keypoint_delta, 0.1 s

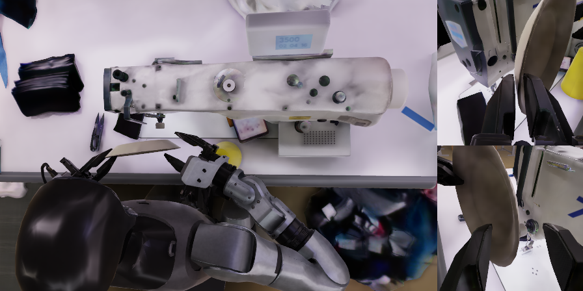R -192 682 -3, -86 14 49, 48 -10 87, 43. L -326 685 -23, 71 16 68, 68 9 -73, 8. Camera 863, -15 99 0, 99 15 0

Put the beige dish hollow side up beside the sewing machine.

R499500499502500504498502496 L500500500495499506506501494
